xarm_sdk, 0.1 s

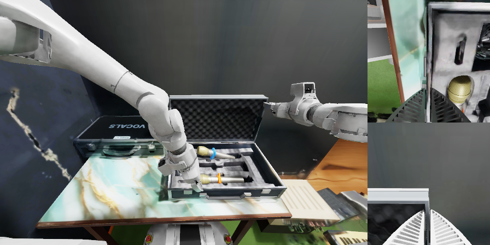R 464 -381 328, 95 1 -32, 2 -100 1, 7. L 179 -38 85, 0 -35 -94, 100 2 0, 7. Base. Camera -113 26 597, 84 0 -55, 0 -100 0
right.set_servo_cartesian([464.1, -381.1, 327.7, 178.9, -71.6, 1.9])
right.set_gripper_position(50)
left.set_servo_cartesian([179.0, -38.2, 84.7, -179.7, 20.3, 91.2])
left.set_gripper_position(48)
base.move(0.0, 0.0, 0.0)

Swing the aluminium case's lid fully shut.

right.set_servo_cartesian([447.5, -381.6, 328.2, 179.6, -71.9, 1.2])
right.set_gripper_position(27)
left.set_servo_cartesian([179.0, -38.0, 84.9, -179.8, 20.3, 91.1])
left.set_gripper_position(15)
